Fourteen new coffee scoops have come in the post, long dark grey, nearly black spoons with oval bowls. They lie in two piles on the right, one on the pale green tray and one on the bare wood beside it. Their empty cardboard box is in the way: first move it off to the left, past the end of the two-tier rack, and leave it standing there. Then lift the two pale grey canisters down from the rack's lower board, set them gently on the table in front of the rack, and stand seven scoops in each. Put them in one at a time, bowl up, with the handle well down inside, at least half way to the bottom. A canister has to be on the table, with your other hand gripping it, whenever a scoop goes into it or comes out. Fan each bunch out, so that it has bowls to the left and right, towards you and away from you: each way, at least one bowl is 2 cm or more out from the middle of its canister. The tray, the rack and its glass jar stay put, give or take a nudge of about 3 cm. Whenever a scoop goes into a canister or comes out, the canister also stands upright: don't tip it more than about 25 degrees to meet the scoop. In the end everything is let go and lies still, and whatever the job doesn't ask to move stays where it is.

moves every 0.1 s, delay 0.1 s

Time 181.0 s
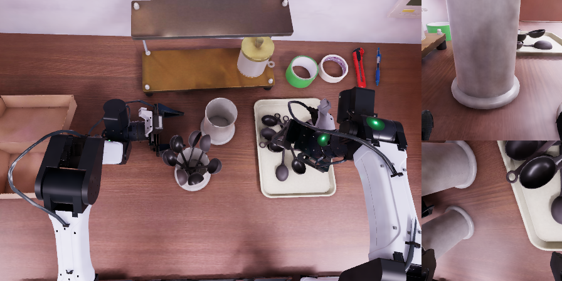C574 R551679299459589521585545473090 L488707321600507507507499400093

R526504496513492477500 L499490510
R527504496512493477500 L498491508
R526504496511493477500 L498493506
R520504494506495482500 L498495503
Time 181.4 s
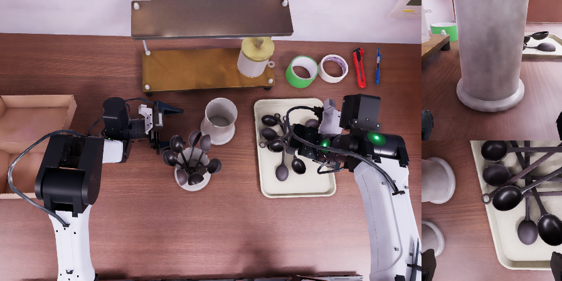C574 R559679301477592533594529484090 L488706322599507508508499400093

R518504493505496484500 L499496502
R516504495505496485500 L500496502
R515503495505496485500 L500497501
R512503494504497487500 L500497501
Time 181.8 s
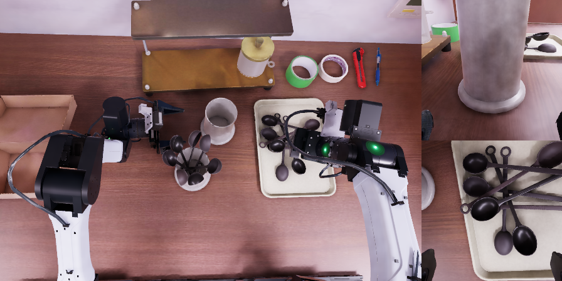C574 R563680302489592538598517489090 L488705323599506508508499400093

R511503493503497488500 L500498500
R510503494503497488500 L500498500
R510502495504497488500 L500498500
R508502494503497489500 L500498500
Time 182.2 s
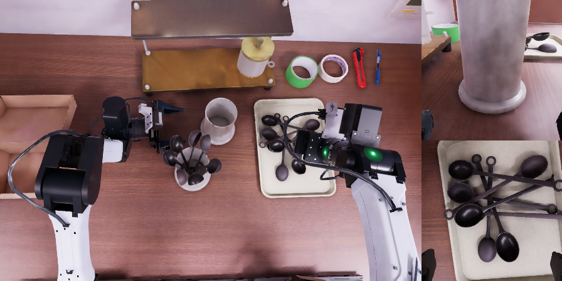C574 R567680302497590543599507491090 L488705323599506508508499400093

R505502493501498492500 L500498500
R503502493500499495500 L500498500
R501502493500499496500 L500498500
R500502493500499497500
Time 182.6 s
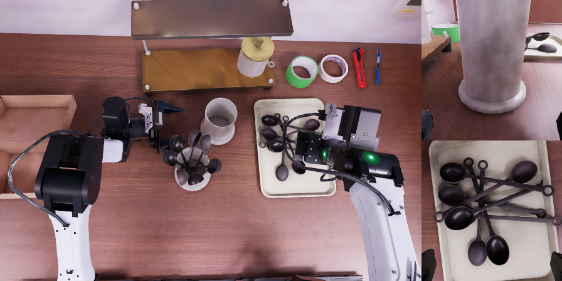C574 R568680302501590544600502492090 L488705323599506508508499400093

R500502493 L500498500
R499501493
R500501495
R500501497
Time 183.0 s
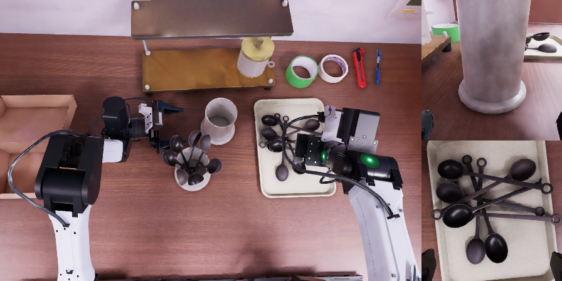C574 R568680301502590544600501493090 L488705323599506508508499400093

hold
hold
hold
hold
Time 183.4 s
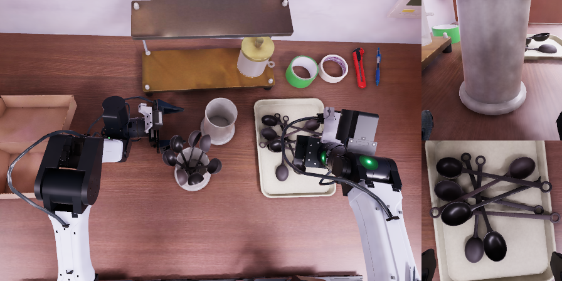C574 R568681300503590543600500493090 L488705323599506508508500400093

hold
R498502504497496497500 L512500502
R497505507495491495500 L524500504
R497508512492486492500 L537502505
R498508517490484490500 L546505505496501500500
R499505515493487492500 L533511504494500500500
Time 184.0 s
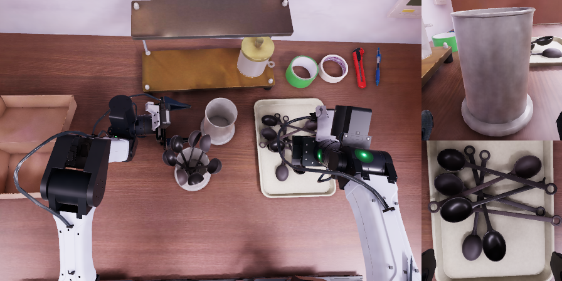C574 R567683301503592538600495503090 L495701324600505508507506400093

R499504515494486491495 L528518504493498500500
R499505515492485491495 L529524504491498500500
R498507519490482490462 L533526504491498501500
R498509519489481489464 L535525502491499501500
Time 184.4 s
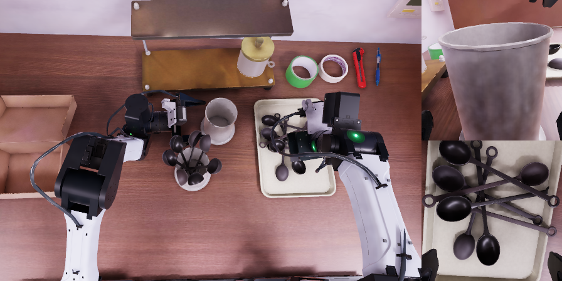C574 R566685305506595531597488519076 L505699326600504507507508401093

R499509519490480489466 L523523502492499501500
R499509519490479489481 L510524502492498501500
R499509518489479490491 L503525501492498502500
R499510518488479490500 L501525500493499502500
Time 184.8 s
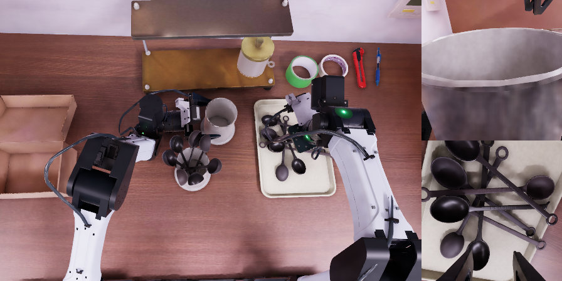C574 R564688310511598519588482543033 L512699326600504507507506400093

R498510519489479491500 L501524499493499502500
R498510519489479491500 L501524499494499501500
R498511518488479492500 L501520498495500501500
R498511518488479492500 L502513498496500501500
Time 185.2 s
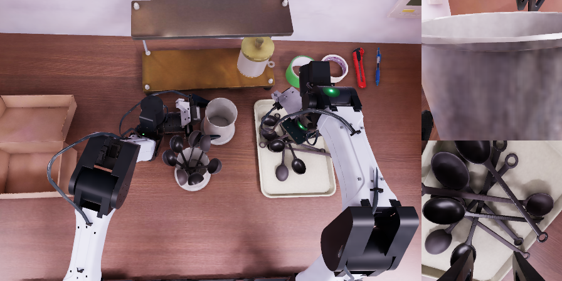C574 R563690315516598510575481563032 L512705326599506508508501400093

R499512517488478492500 L502503499
R499513517488478492500 L502498500
R498513517487478493500 L502498500
R498513516487479493500
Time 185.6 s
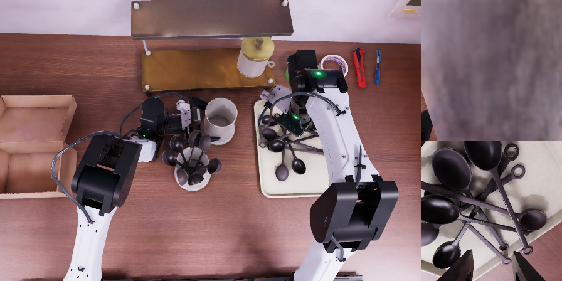C574 R562692320521598501558486580032 L512705326599506508508501400093

R499511512491485495500
R500510511492486496500
R501509509492488496500
R500510510491488496500
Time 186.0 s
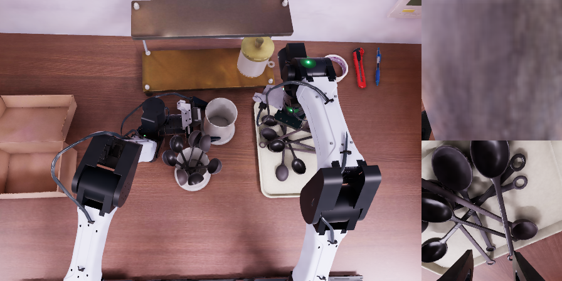C574 R562694323525597497546490588032 L512705326599506508508500400093

R500512507492490497500
R499512508492490497500
R500511508492490497500
R499512509492490497500
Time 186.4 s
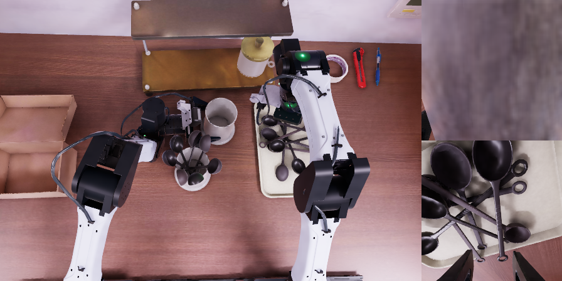C574 R561695326529595493535496594032 L512705326599506508508500400093

R500512505494493498500
R501510503496496498500
R501508501497498499500
R501508501497499499500
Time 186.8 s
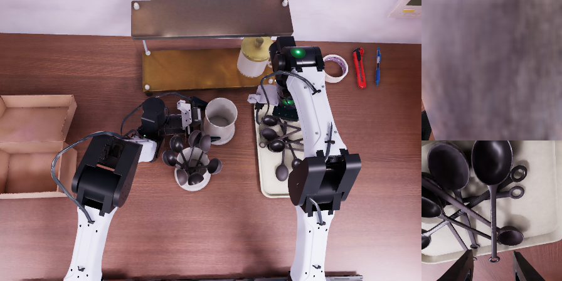C574 R561695327531595492530498595032 L512705326599506508508500400093

R501509500497499499500
R501509500497499499500
R500508499
R500505500
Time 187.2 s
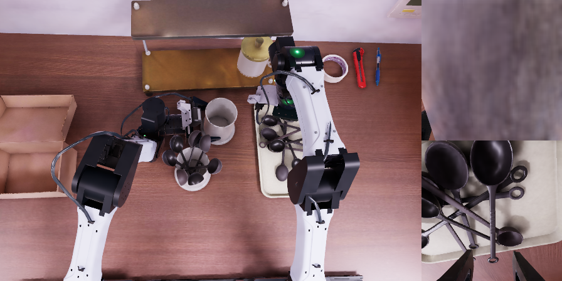C574 R561697327531595491529500596032 L512705326599506508508500400093

hold
hold
hold
hold
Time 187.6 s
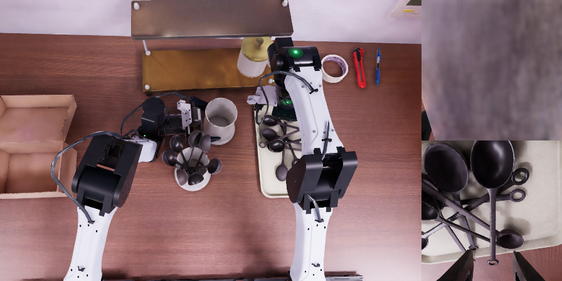C574 R561698327531594490529501596032 L512705326599506508508500400093

hold
R498513500502501506500 L500499500500500500477
R496524500503501510500 L500499500500500500477
R495528495501501513500 L500499500501500500488
R495513494502501513500 L499499500501500500488
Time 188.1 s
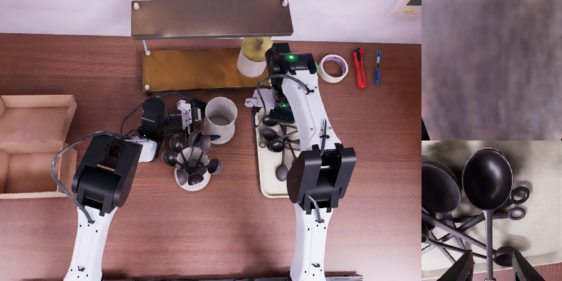C574 R560709327528596490528503596032 L512705326599506508508500400084

R498501498504501510500 L500499500501500500488
R500495500505501507500
R500495500504501505500
R501496499503502504500
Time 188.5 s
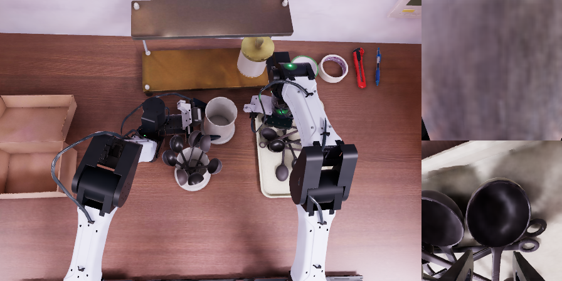C574 R559714327522597491527503596032 L512705326599506508508500400084

R501496499503502503500
R502496500503502503500
R502496499503502503500
R502495501503502503500
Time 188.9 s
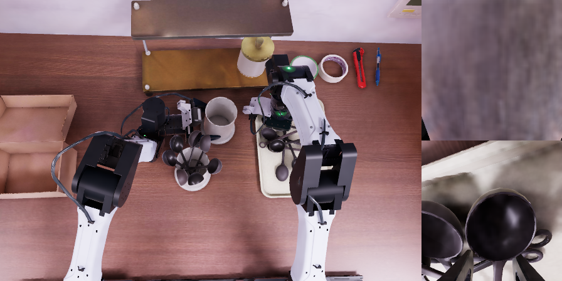C574 R559715327522597491527503596032 L512705326599506508508500400084

R503495501502502503500
R503493501502502503500
R502493501503502503500
R502493502503502503500
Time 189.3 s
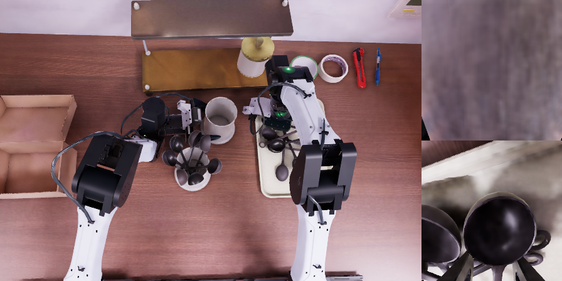C574 R559716327522597491527502596032 L512705326599506508508500400084

R502493501502502503500
R503493500502502503500
R502493500502502503500
R502494500
